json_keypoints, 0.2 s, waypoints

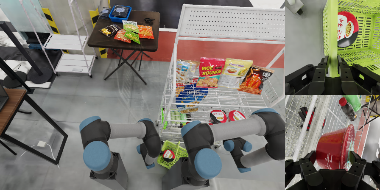R 427 -631 502, 71 34 -62, 56 27 78, 69. L 256 -134 188, -15 -35 -93, -36 -85 38, 17. Camera -165 48 1849, 56 2 -83, 6 -100 2
{"right": {"points": [342.4, -672.2, 576.1, 402.4, -643.3, 466.9, 451.8, -619.1, 536.5]}, "left": {"points": [273.8, -92.9, 299.7, 249.8, -150.2, 195.3, 263.0, -118.8, 181.6]}}

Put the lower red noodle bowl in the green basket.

{"right": {"points": [319.2, -683.3, 616.8, 378.7, -645.1, 516.8, 406.3, -626.6, 552.2]}, "left": {"points": [273.9, -92.9, 299.7, 252.8, -143.2, 192.3, 260.0, -125.9, 184.7]}}
